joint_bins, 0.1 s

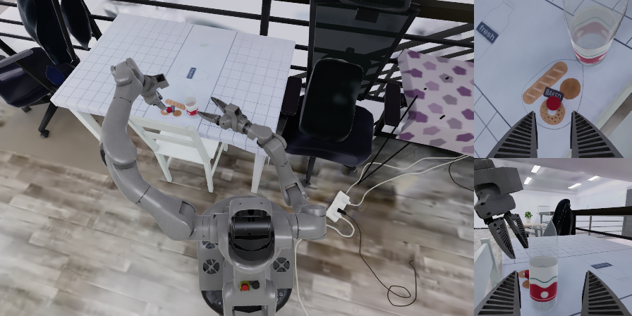R joints -21 -4 -23 -126 23 -64 13, 597 182 112, 61 78 -10, 79 -61 2, 94. L joints -94 46 145 -68 -48 27 -71, 636 402 96, 35 -9 -93, -87 -40 -28, 51. Camera -194 39 1053, 47 0 -88, -2 -100 -1

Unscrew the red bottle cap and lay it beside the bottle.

127 127 130 126 129 127 129 204 125 124 137 129 120 125 131 111
